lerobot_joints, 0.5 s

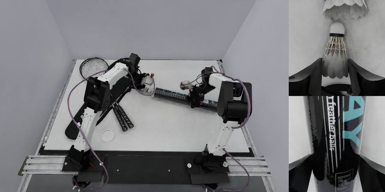R joints -7 112 75 -48 -25 -77, 366 -297 29, 11 42 -90, 97 -26 0, 68. L joints -25 142 125 -55 31 81, 477 25 46, 4 -57 -82, -92 30 -25, 44. Camera -163 -7 854, 57 1 -82, 1 -100 -1
{"right_j1.pos": -7.1, "right_j2.pos": 112.3, "right_j3.pos": 75.3, "right_j4.pos": -48.2, "right_j5.pos": -25.4, "right_j6.pos": -76.8, "right_grip.pos": 79, "left_j1.pos": -25.2, "left_j2.pos": 142.2, "left_j3.pos": 125.2, "left_j4.pos": -54.6, "left_j5.pos": 30.7, "left_j6.pos": 81.5, "left_grip.pos": 52}

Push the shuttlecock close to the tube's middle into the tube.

{"right_j1.pos": -7.2, "right_j2.pos": 112.7, "right_j3.pos": 75.3, "right_j4.pos": -48.0, "right_j5.pos": -26.6, "right_j6.pos": -77.6, "right_grip.pos": 46, "left_j1.pos": -30.1, "left_j2.pos": 141.6, "left_j3.pos": 124.4, "left_j4.pos": -53.8, "left_j5.pos": 29.2, "left_j6.pos": 77.1, "left_grip.pos": 48}
